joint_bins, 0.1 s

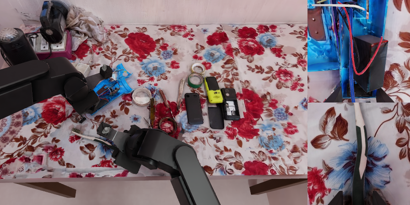R joints -23 13 24 -82 -28 45 63, 439 -38 18, 24 57 -79, 92 -39 0, 28. L joints 73 -10 -104 47 84 -10 -61, 566 55 30, 5 -7 -100, -77 -63 0, 34. Camera 264 -127 592, 48 -1 -87, -2 -100 1

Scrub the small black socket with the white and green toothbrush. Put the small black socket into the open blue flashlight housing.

128 129 127 123 121 127 135 76 131 123 129 140 129 134 125 88
